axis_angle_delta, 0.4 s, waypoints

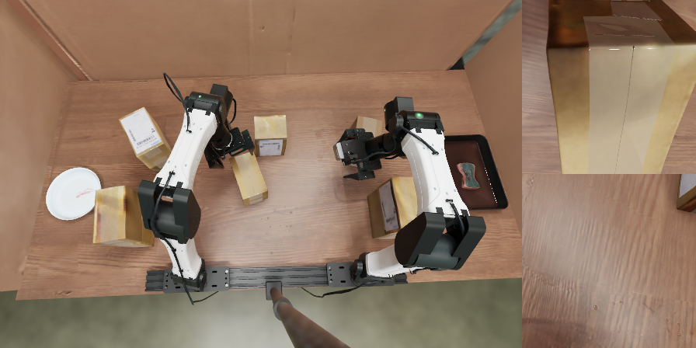R 314 -197 188, 8 52 -85, 97 16 19, 93. L 341 116 157, -15 -27 -95, 35 -91 21, 94. Camera 34 43 908, 32 0 -95, -3 -100 -1

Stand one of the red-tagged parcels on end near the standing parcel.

right position: 0.0 0.0 -0.1; rotation: -0.84 0.53 -0.14 0.4; gripper: 9.3
left position: -1.0 -0.7 -1.5; rotation: 0.02 1.00 0.02 2.7
